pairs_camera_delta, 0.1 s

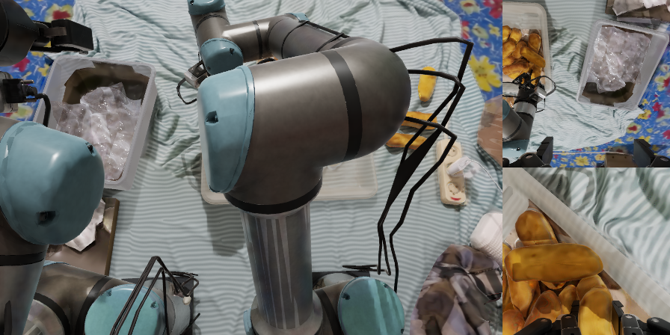R -67 -172 975, 8 53 84, -68 -59 44, 37. L -281 -169 499, -6 -18 98, -100 5 -5, 88. Camera 908, 2 -34 -94

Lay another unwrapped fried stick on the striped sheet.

R: position x=-2 y=-14 z=-23 grip=-1
